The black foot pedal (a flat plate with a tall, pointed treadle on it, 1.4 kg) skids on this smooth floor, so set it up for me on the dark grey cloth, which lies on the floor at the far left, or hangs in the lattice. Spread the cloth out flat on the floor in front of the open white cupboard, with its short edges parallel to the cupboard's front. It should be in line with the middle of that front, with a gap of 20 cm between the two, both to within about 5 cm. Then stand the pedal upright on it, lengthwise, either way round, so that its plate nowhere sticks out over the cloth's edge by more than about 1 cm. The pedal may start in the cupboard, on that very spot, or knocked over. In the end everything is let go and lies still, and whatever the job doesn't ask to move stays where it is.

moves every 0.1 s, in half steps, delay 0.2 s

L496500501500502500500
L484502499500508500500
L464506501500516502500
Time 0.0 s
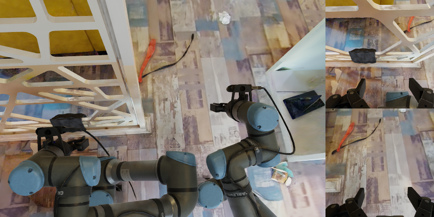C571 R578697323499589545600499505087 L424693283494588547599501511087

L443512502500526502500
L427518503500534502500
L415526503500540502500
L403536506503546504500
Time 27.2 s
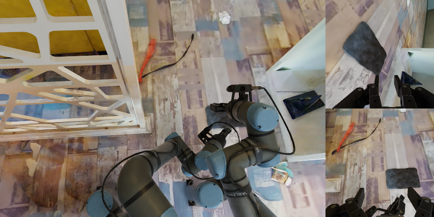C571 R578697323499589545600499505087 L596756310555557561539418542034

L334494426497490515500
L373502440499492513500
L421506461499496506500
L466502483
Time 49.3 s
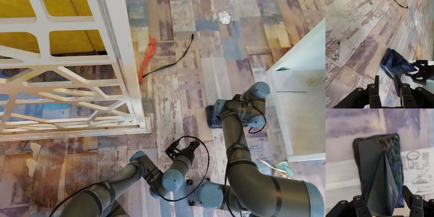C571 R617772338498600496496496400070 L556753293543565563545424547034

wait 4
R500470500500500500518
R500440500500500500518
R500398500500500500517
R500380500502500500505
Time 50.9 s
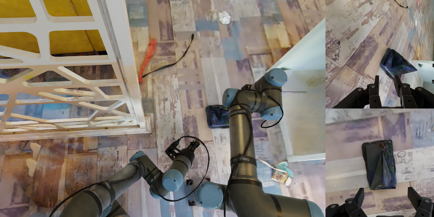C571 R617742338498600497496497400088 L556753293543565563545424547034

hold
hold
hold
hold
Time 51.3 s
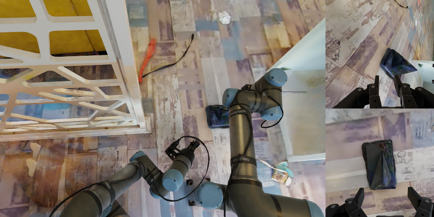C571 R617742338498600497496497400088 L556753293543565563545424547034

hold
hold
hold
hold
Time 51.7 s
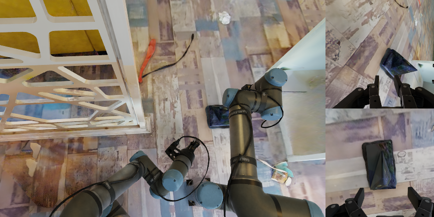C571 R617742338498600497496497400088 L556753293543565563545424547034

hold
hold
hold
hold
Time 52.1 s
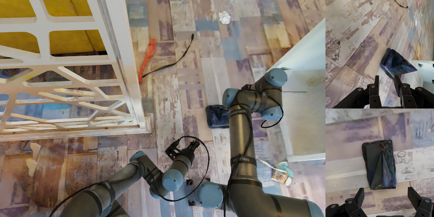C571 R617742338498600497496497400088 L556753293543565563545424547034

done
